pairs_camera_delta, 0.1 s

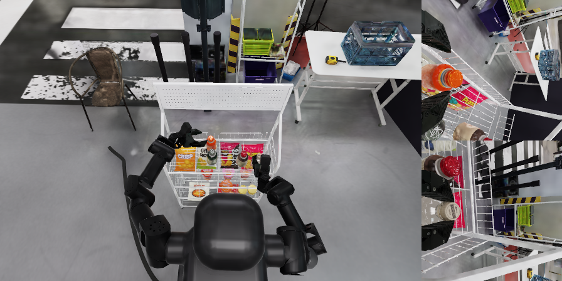R 287 94 1351, 10 -49 87, 99 8 -6, 29. L -36 -23 1420, 73 -13 67, 53 72 -44, 66. Camera 1362, -1 -51 -86

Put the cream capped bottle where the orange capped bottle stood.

R: position x=-13 y=+24 z=-14 rotation rx=+0.1 ry=-0.5 rz=-0.1 grip=-14 | L: position x=-22 y=-4 z=-21 rotation rx=-0.1 ry=-2.1 rz=-3.4 grip=+1
